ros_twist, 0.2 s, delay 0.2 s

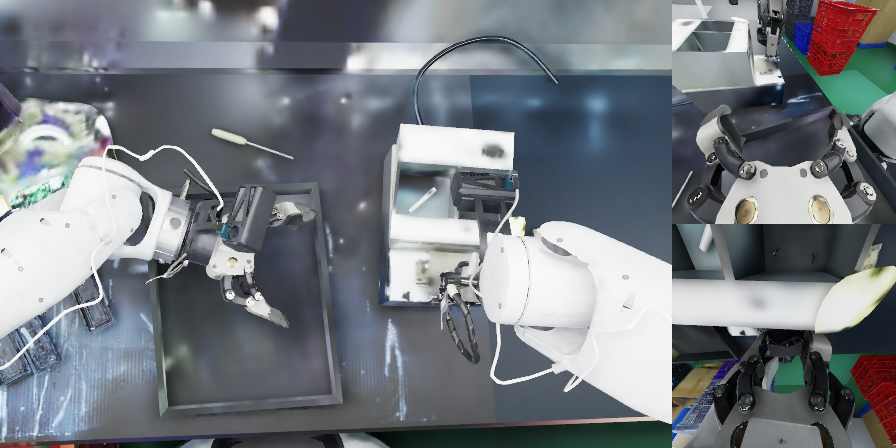R 376 -235 121, 12 0 -99, -7 -100 -1, 48. L 399 -36 117, -28 -94 -19, -96 27 7, 120. Camera 285 3 958, 20 -9 -98, -4 -100 9

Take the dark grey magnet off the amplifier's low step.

right_twist: {linear: {x: -0.001, y: -0.010, z: -0.004}, angular: {x: 0.00, y: 0.00, z: 0.00}}
right_gripper: {position: 0.036}
left_twist: {linear: {x: 0.000, y: 0.000, z: 0.000}, angular: {x: 0.00, y: 0.00, z: 0.00}}
left_gripper: {position: 0.120}
